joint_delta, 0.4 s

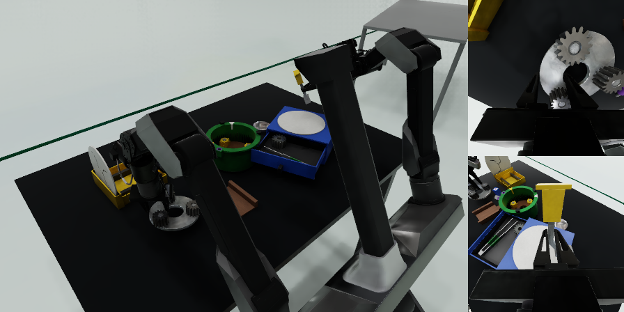R joints -20 78 -59 -11 60 -26, 418 -294 213, 64 65 -42, 71 -70 0, 10. L joints 3 103 -91 46 -9 43, 401 331 53, 10 -11 -99, -65 -76 2, 44. Camera -218 593 694, 61 -53 -59, -66 -75 0

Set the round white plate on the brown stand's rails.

R500500500500500500490 L387433559477554411456
